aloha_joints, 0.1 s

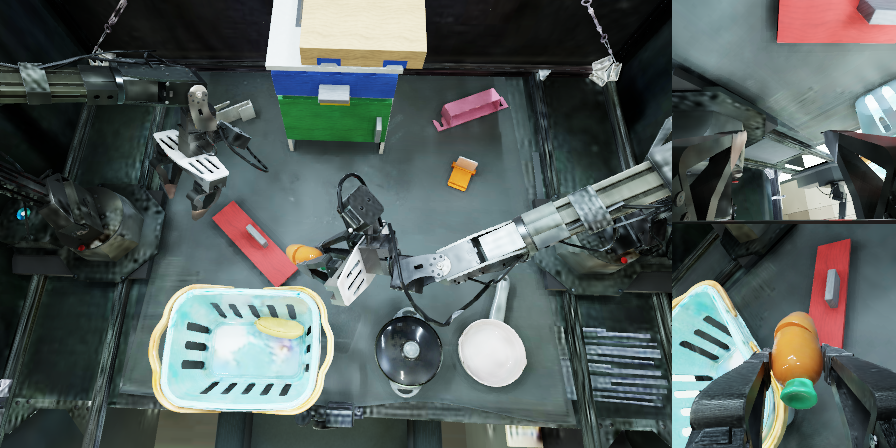R joints 19 8 23 -84 29 134, -83 55 166, 20 84 -50, 76 -46 -46, 34. L joints 29 -8 38 -18 87 -15, 23 291 120, -50 25 -83, -62 -77 14, 63. Camera -244 3 777, 34 2 -94, 3 -100 -1
[0.512, -0.133, 0.668, -0.318, 1.516, -0.256, 0.99, 0.335, 0.142, 0.395, -1.473, 0.502, 2.345, 0.53]

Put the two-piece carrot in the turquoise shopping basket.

[0.512, -0.133, 0.668, -0.318, 1.516, -0.256, 1.00, 0.340, 0.084, 0.410, -1.512, 0.317, 2.354, 0.00]
